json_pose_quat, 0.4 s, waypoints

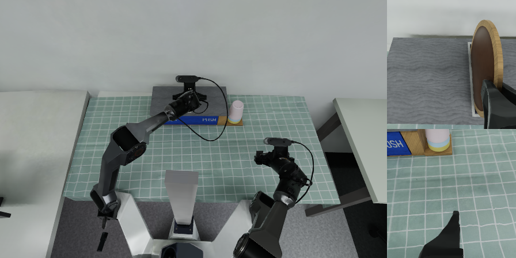R 191 -328 163, 64 -1 -77, -1 -100 1, 70. L 455 0 196, 71 3 -71, 4 -100 0, 5. Camera -162 -24 914, 52 0 -85, 3 -100 2
{"right": {"position": [0.191, -0.328, 0.163], "rotation": [0.006, 0.940, -0.004, 0.341], "gripper": 0.070}, "left": {"position": [0.455, 0.000, 0.196], "rotation": [0.009, -0.924, -0.018, -0.382], "gripper": 0.005}}

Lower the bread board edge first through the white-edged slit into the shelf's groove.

{"right": {"position": [0.191, -0.327, 0.163]}, "left": {"position": [0.457, -0.002, 0.158], "rotation": [0.007, -0.924, -0.022, -0.382], "gripper": 0.000}}
